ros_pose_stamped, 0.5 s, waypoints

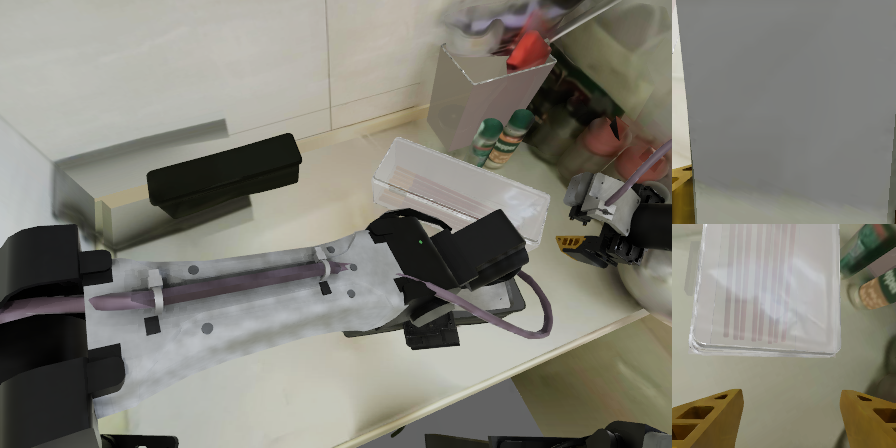R 322 -351 86, 51 39 -76, 84 -39 37, 57. L 214 -131 54, 24 -28 -93, -97 -12 -21, 78. Camera 55 -6 546, 49 2 -87, 1 -100 -1
right_pose: {position: {x: 0.3218, y: -0.3508, z: 0.0860}, orientation: {x: -0.759, y: -0.552, z: -0.345, w: 0.009}}
right_gripper: {position: 0.0569}
left_pose: {position: {x: 0.2137, y: -0.1309, z: 0.0536}, orientation: {x: 0.724, y: -0.663, z: 0.186, w: 0.026}}
left_gripper: {position: 0.0783}

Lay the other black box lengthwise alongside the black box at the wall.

right_pose: {position: {x: 0.3219, y: -0.3507, z: 0.0860}, orientation: {x: -0.760, y: -0.551, z: -0.345, w: 0.009}}
right_gripper: {position: 0.0559}
left_pose: {position: {x: 0.2577, y: 0.0476, z: 0.1004}, orientation: {x: 0.760, y: -0.613, z: 0.213, w: 0.027}}
left_gripper: {position: 0.0378}
